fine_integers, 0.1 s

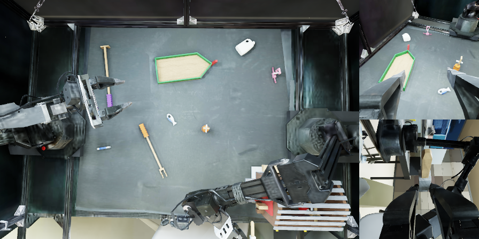R -331 -200 170, -55 -83 -3, 0 -4 100, 13. L 114 176 220, 31 -93 -21, -93 -34 12, 62. Camera -6 -1 870, 7 2 -100, 2 -100 -2
-33129,-20017,17000,15612,-4468,-4709,1321,11429,17603,21957,16697,-10524,12309,6180

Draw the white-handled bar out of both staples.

-31779,-18246,17796,17222,-4158,-5194,0,11404,17598,21980,16696,-10527,12311,6180
